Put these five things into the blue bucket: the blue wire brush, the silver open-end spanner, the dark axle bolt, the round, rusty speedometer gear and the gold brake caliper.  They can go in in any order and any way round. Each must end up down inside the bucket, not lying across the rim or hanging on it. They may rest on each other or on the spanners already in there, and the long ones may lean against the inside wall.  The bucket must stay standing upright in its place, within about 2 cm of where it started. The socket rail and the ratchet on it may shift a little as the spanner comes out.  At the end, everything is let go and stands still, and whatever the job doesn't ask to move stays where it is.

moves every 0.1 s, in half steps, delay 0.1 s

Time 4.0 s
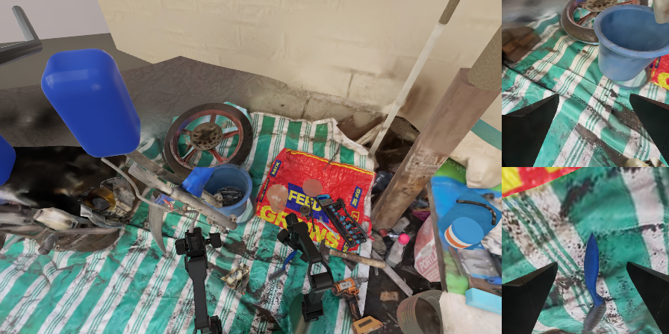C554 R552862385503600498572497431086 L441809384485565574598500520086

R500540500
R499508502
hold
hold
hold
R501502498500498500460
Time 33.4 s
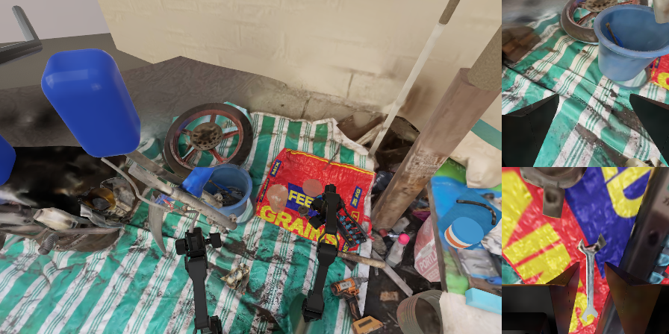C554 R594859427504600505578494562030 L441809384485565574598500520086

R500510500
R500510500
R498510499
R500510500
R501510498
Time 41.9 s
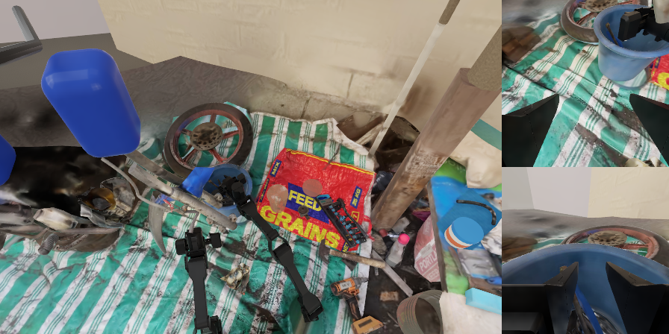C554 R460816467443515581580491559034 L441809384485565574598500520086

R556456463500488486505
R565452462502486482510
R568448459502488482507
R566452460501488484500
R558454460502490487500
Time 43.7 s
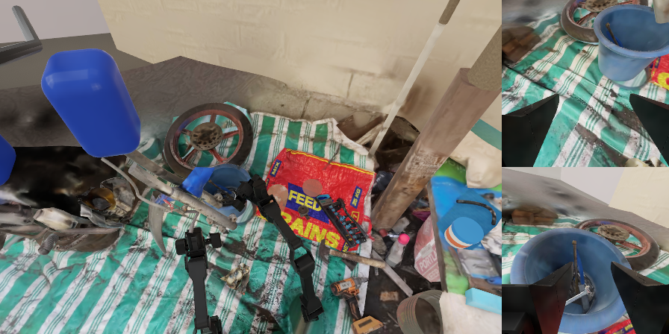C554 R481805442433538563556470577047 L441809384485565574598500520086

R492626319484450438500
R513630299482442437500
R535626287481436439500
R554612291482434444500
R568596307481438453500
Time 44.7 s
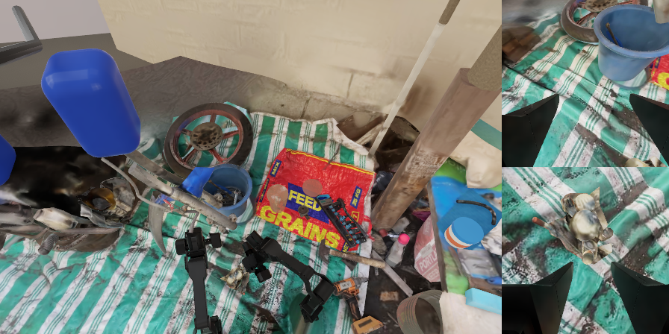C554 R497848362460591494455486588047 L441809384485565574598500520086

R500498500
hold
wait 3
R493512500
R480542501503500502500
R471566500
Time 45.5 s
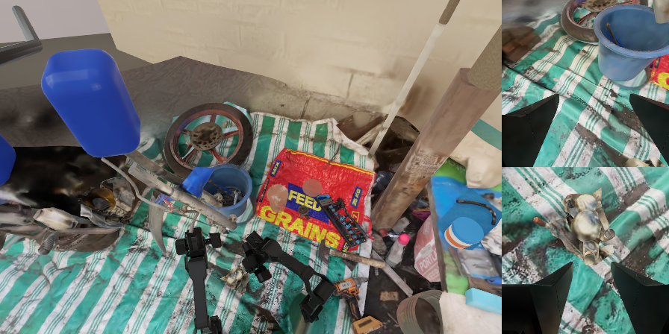C554 R496850361459591494455486588047 L441809384485565574598500520086

R477558499504500501500
R491528499
R498506499
hold
hold
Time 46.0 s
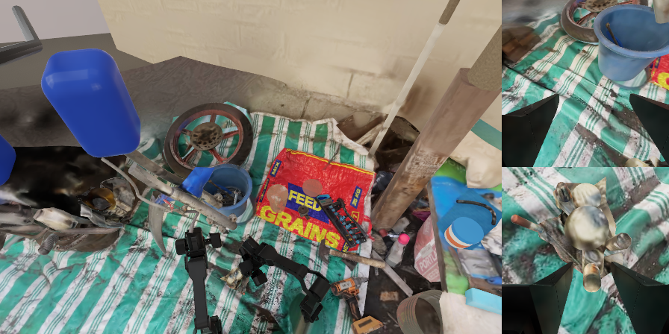C554 R493858361459591496455483588047 L441809384485565574598500520086

hold
R502500501500502500460
R502500501500500500460
R500500500500500500468
R500500500500500500482
R500500500500500500482
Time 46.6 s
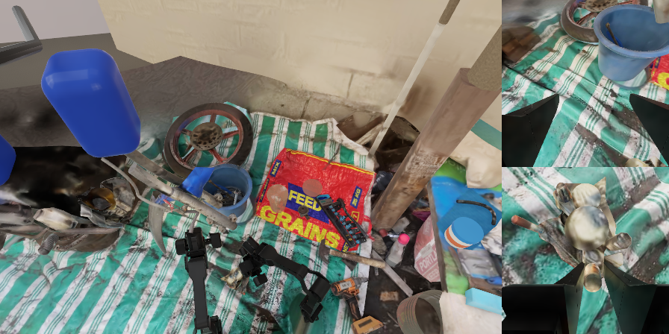C554 R493858361459591496455484588019 L441809384485565574598500520086

R499500502500500500482
R500486500499506502490
R500470500496510502490
R500446507493518507490
R501428513493524510490
R504418522494530513490
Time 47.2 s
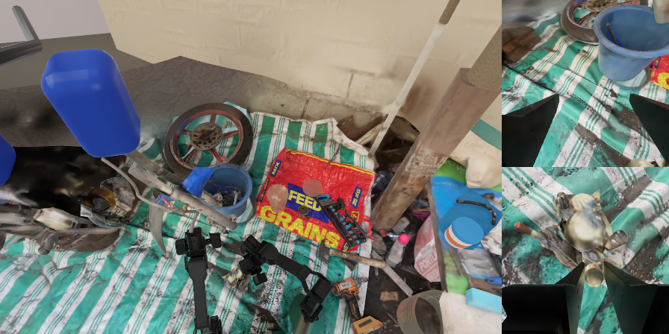C554 R494853362458591497463487592018 L441809384485565574598500520086

R504410529495532514490
R509410537494534515490
R510408543496534517490
R512412549496532517490
R514412555499532516490
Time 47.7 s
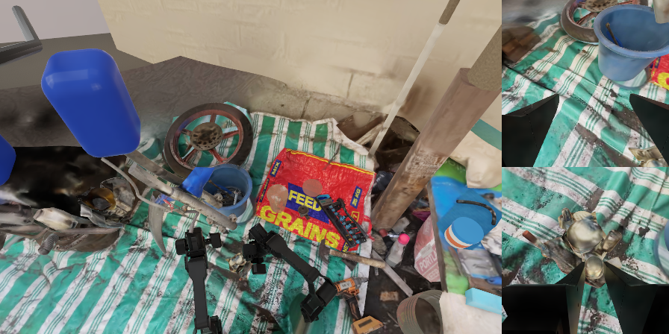C554 R496833371450587506493489599017 L441809384485565574598500520086

R516412559500532517490
R515414563502532518490
R515416568504532519490
R515416571505532518490
R513418574507530519490
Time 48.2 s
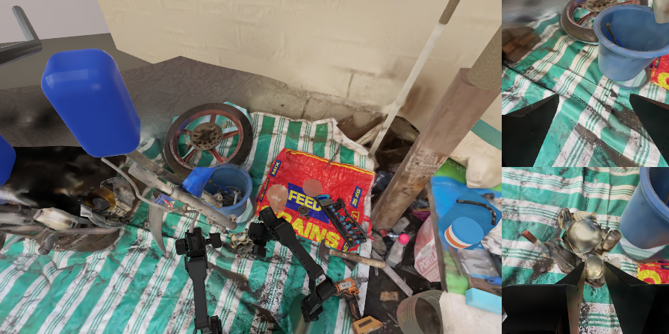C554 R500815387444580521523490597017 L441809384485565574598500520086

R513418577508528520490
R508422580509528523490
R506422581510526524490
R500424582512524525490
R496424584514524526490
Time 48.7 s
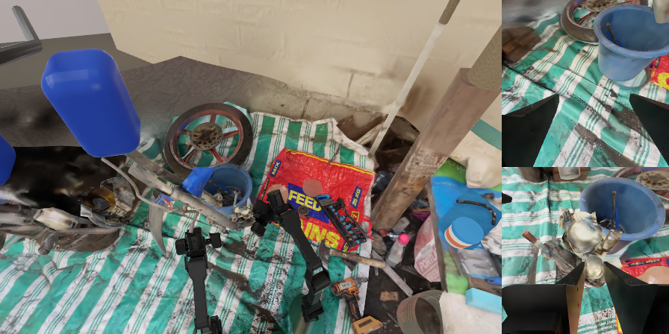C554 R503799407440570539548491587017 L441809384485565574598500520086

R489426584514522529490
R484428581514520529490
R477430576516518530490
R474428571518516531490
R465430566519512532490
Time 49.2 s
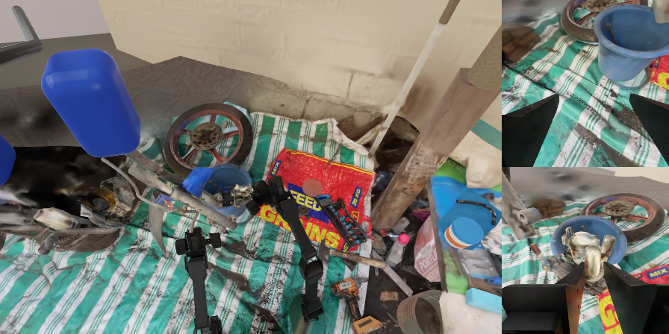C554 R499787429436552557565496576018 L441809384485565574598500520086

R462430559518510534490
R461436551518508531490
R462438542516508530490
R471446529515506524490
R479454517512502518490
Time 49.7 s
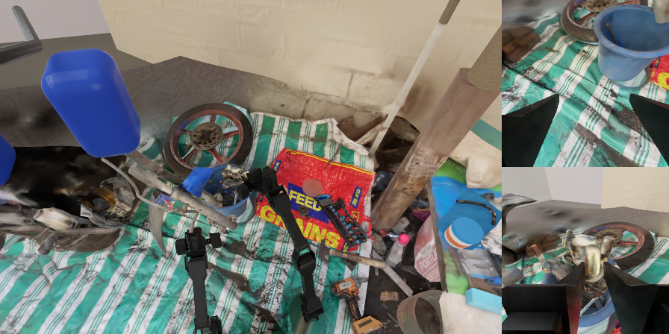C554 R489777444433530568572505569017 L441809384485565574598500520086

R491468506508500510490
R500476500506500506490
R502476494
R503478492
R504478493
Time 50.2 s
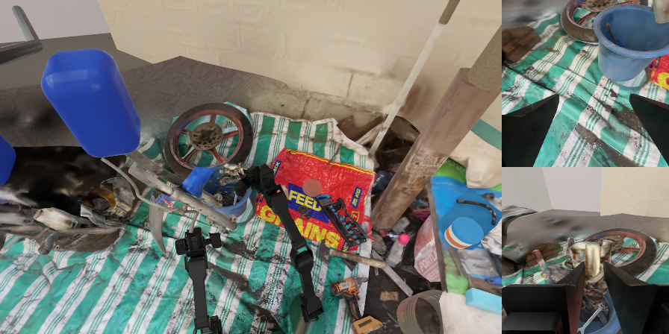C554 R486775446432524569572507569017 L441809384485565574598500520086

R503478492
R503480495
R502488497
R498496499
hold
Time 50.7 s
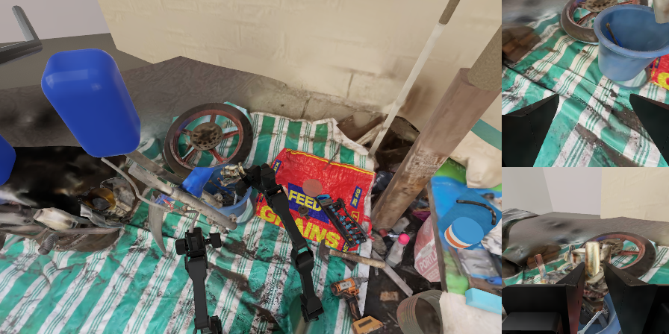C554 R487772446431522569572506569017 L441809384485565574598500520086

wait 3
R492528509493504496490
R473604533480514484490
R456690547465522467490
R453746545458526455490
R464736524462522453490
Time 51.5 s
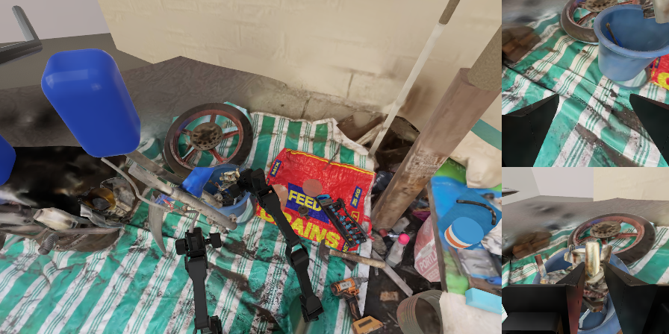C554 R481796451443542571579505561017 L441809384485565574598500520086

R479658505476514464490
R492558497491506484490
hold
R503488502
hold
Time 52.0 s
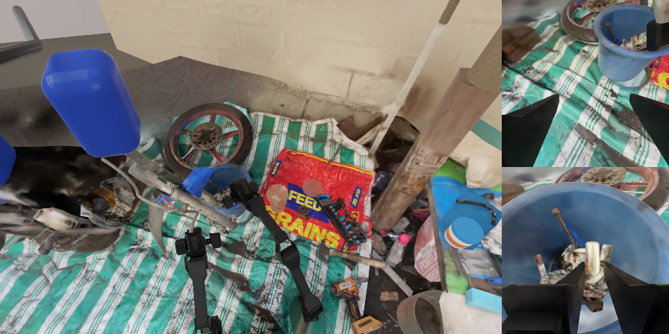C554 R477823451459562567584496555017 L441809384485565574598500520086

hold
hold
hold
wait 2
R500500500500500500519
R500500500500500500519
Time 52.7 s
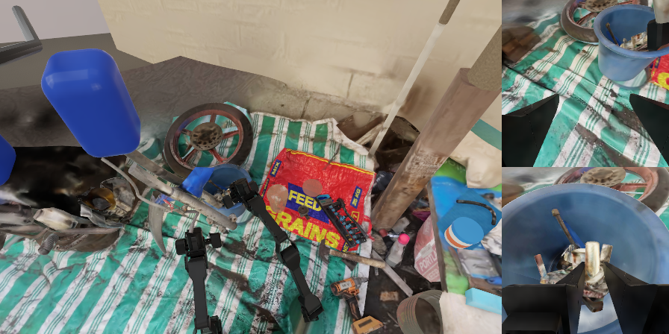C554 R477823451459562567584496554018 L441809384485565574598500520086

R500500500500498500518
R502510501
R502524501
R498512499
hold
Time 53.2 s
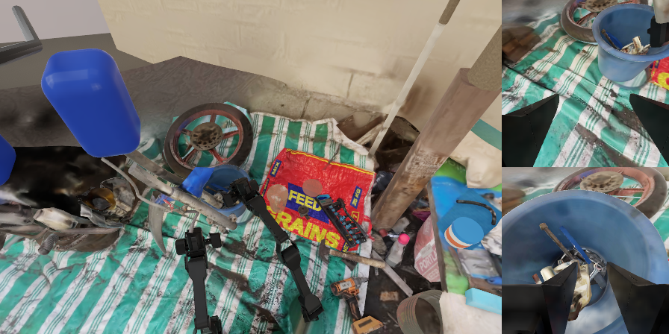C554 R478821452458560568584496554036 L441809384485565574598500520086

R511492498498506503500
R523478494496512507500
R547460488492518509500
R568448481491522510500
R577442472491524510500
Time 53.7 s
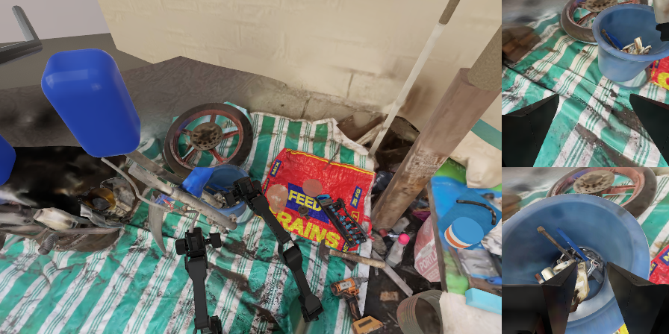C554 R484816450462561569588502547036 L441809384485565574598500520086

R578442466491524510500
R577444461489522509500
R577444461489522512500
R578442459492522512500
R577442458492524512500
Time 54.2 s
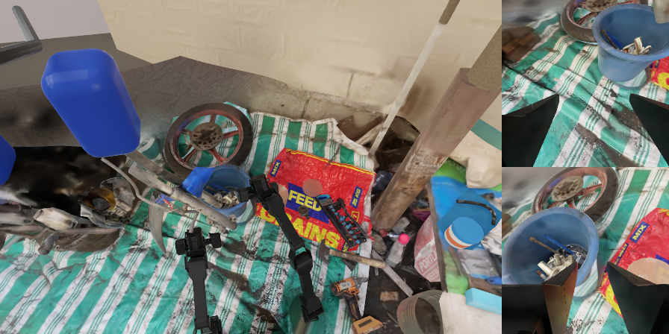C554 R503801442471564571595513528036 L441809384485565574598500520086

R572448462492522512500
R566448463495522511500
R551460471496516509500
R536470479498512506500
R518486488490530532500
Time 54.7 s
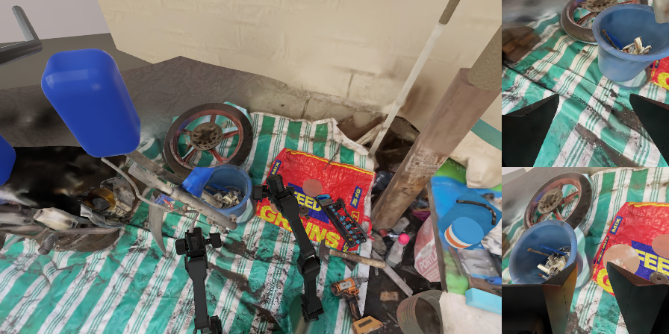C554 R519788433478565573597522509036 L441809384485565574598500520086

R506496494481552560500
R500500500478564575500
R499500502478562575500
R502498501480562573500
R502498501480562573500
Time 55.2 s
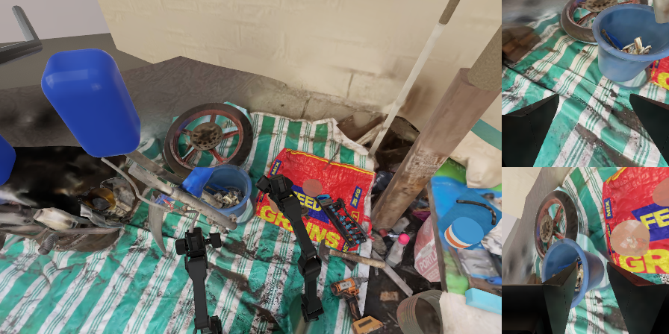C554 R521787432479566573568563462036 L441809384485565574598500520086

R500502500487538544500
R498502499496512517500
hold
hold
hold
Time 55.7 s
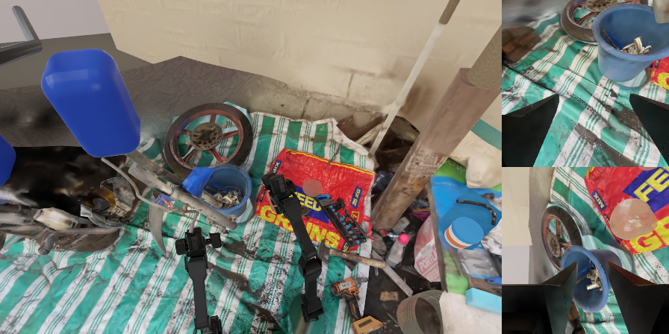C554 R521787432479566573540573445036 L441809384485565574598500520086

hold
R503504502497504501500
R512516511492510504500
R524538518484518509500
R536558525479528513500
R549576528473536515500
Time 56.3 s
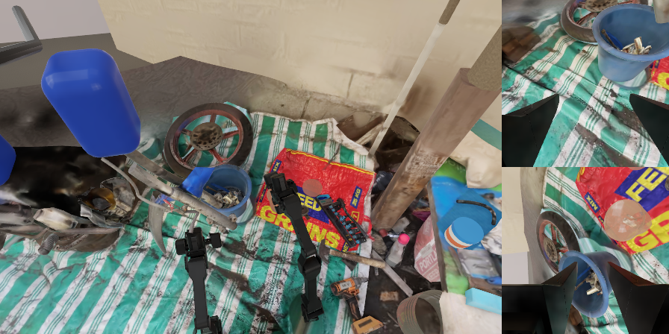C554 R524792434483570570532571437036 L441809384485565574598500520086

R559588528468544519500
R569598527465552523500
R576606523465558523500
R585612517463562523500
R588612509461566522500
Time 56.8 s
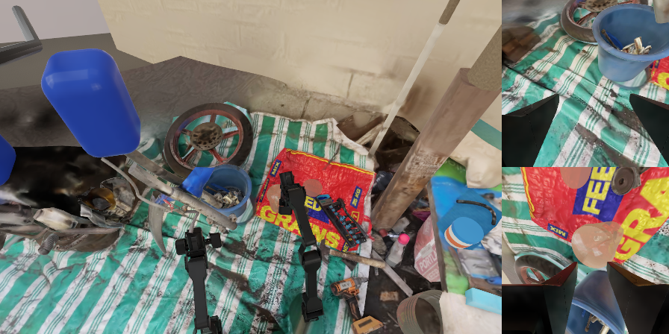C554 R538812440495584554493554416036 L441809384485565574598500520086

R589608500462570520500
R587604493466570518500
R584598487470566516500
R578590480471564511500
R569578477473558511500
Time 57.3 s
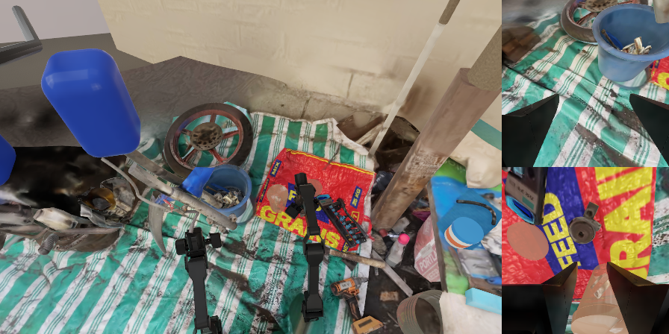C554 R562841438506597522433521429036 L441809384485565574598500520086

R557566476477552509500
R546556478481544507500
R535540480486532503500
R519524489492518502500
R508510496497506501500
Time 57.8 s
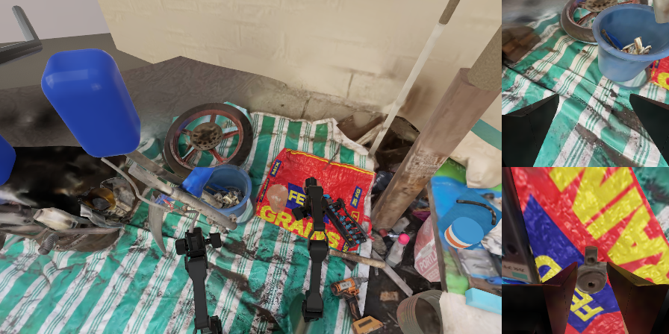C554 R574854433506600503410507457036 L441809384485565574598500520086

hold
hold
hold
hold
R499518502
R501554503500496500500
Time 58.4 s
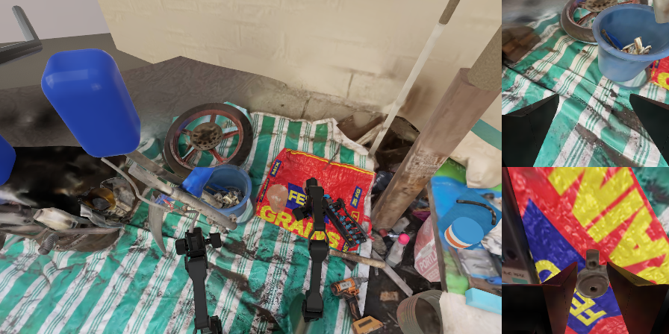C554 R575856432506600503410507458036 L441809384485565574598500520086

R502564501
R501538498
R500510500
hold
hold
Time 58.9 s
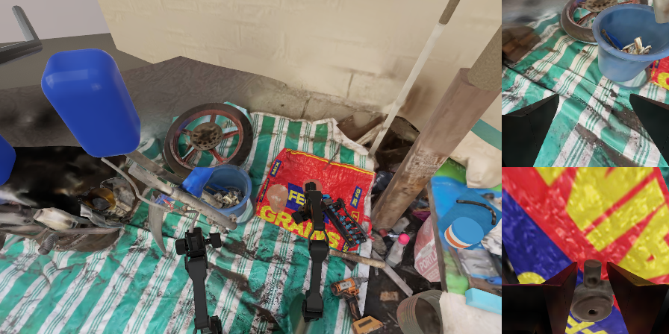C554 R575864432506600502410507456036 L441809384485565574598500520086

hold
R500500500498500499464
R499498502500500500464
R500500500500500500478
R500502500500500500483
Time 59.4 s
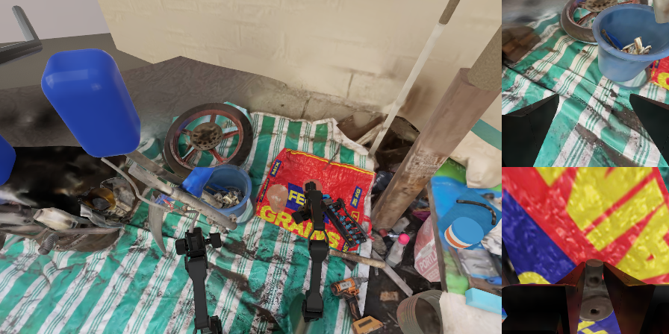C554 R575864432506600502410507456017 L441809384485565574598500520086

R500500500500500500483
R500500500500500500483
R499478502506496499490
R500454500514496497490
R496420502527492496490
R492400504532488495490
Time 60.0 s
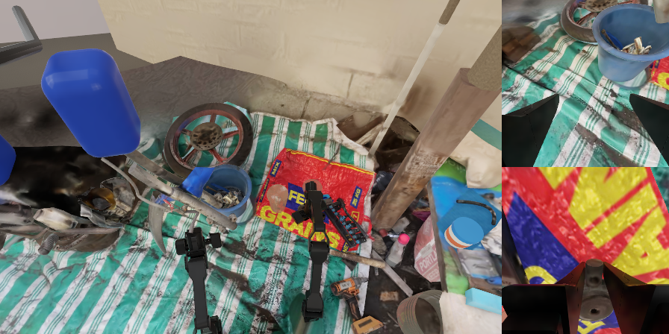C554 R575859432507599508411510455017 L441809384485565574598500520086

R484394506535486495490
R477398506538486494490
R463406509538486494490
R454412510536486493490
R444418515535484495490
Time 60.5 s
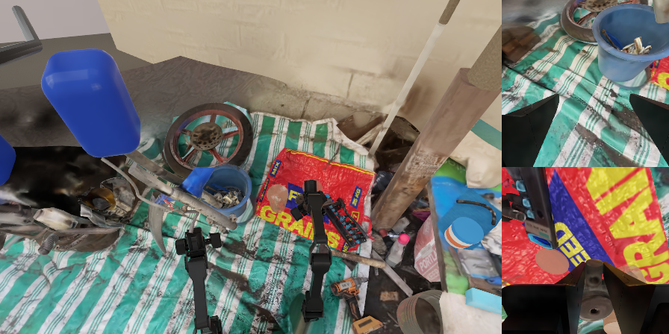C554 R569835434508592538418528450017 L441809384485565574598500520086

R436422517535484495490
R426426520535482495490
R421428524537482496490
R416430525537482496490
R414432524537482496490
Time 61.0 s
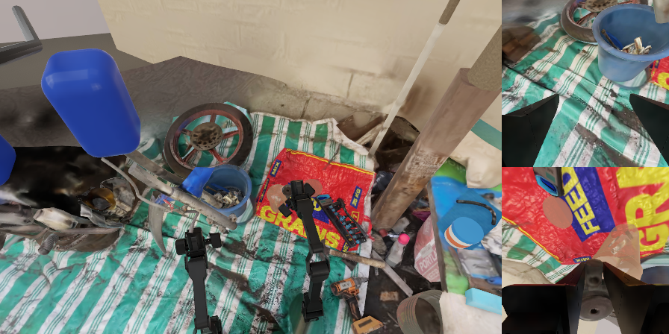C554 R551818440504577564427546449017 L441809384485565574598500520086

R411430524535482495490
R410430526535482495490
R410428526535482495490
R411428524534484496490
R409428523534484496490
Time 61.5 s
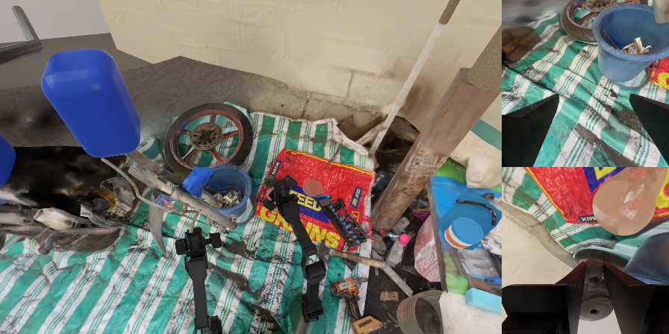C554 R528803447495555583438564454017 L441809384485565574598500520086

R409428523537484496490
R409428523537484496490
R411428522535486495490
R408426518535486495490
R411424517537488496490
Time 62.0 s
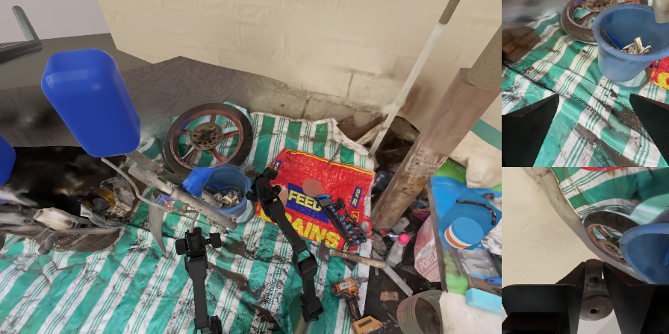C554 R505788453484529594447578467017 L441809384485565574598500520086

R415428515536488497490
R419430513534490496490
R437444508528492497490
R454456503523494498490
R480476501519498472490
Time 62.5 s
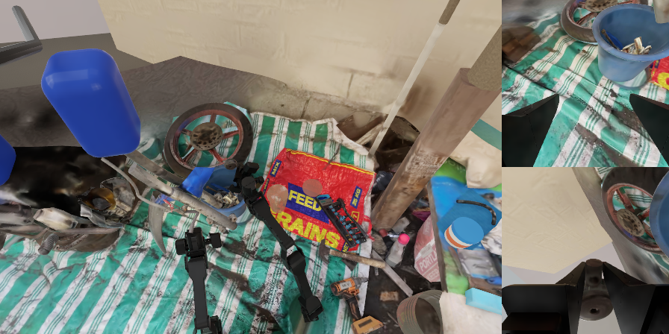C554 R484774457474505597453587483017 L441809384485565574598500520086

R496486499519502443490
R501490498522504428490
R501490498522502428490
R502492497514502458490
R502490497506500487490
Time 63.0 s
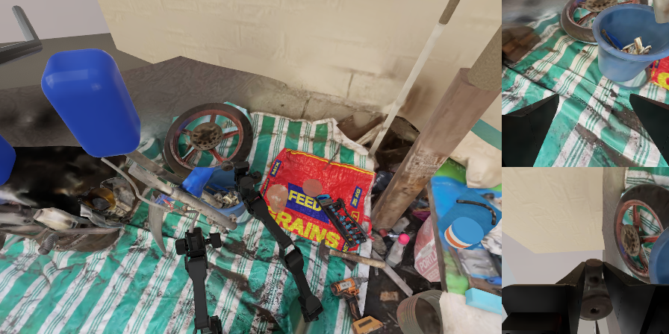C554 R483773458474502597499600498017 L441809384485565574598500520086

R504492498
R502492497
R502488497
R501490498
R501492498
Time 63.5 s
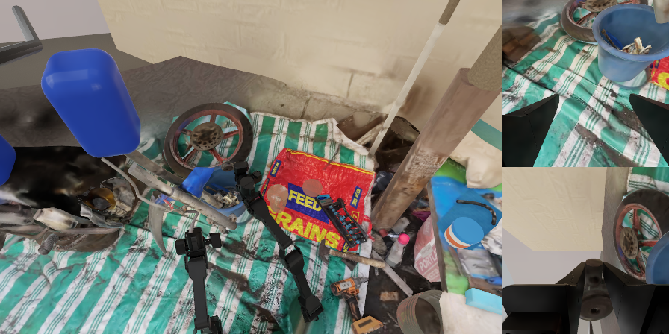C554 R483772458474501597501600499017 L441809384485565574598500520086

hold
hold
hold
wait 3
R497504501499500497490
R493508503501498491490
